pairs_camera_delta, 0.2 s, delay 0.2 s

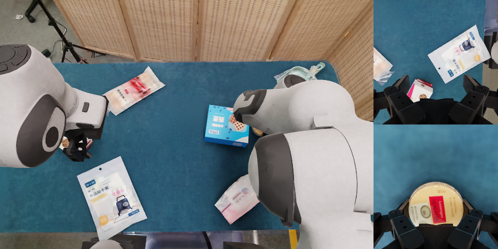R 303 10 958, 0 38 93, 1 93 -38, 74. L -252 37 631, 0 40 92, -7 91 -40, 85. Camera 904, 0 -38 -92

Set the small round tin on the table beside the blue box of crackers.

R: position x=-1 y=+3 z=+1 rotation rx=-0.2 ry=+0.0 rz=+0.1 grip=+11
